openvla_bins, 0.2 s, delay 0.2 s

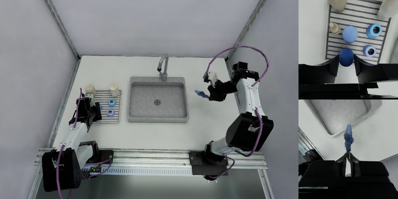R 330 -10 873, -50 17 85, 50 -75 44, 11. L -324 92 969, -11 -19 97, 98 -15 8, 48. Camera 931, 1 -50 -86

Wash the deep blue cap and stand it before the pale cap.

128 128 128 128 128 128 0 128 128 128 128 128 128 8
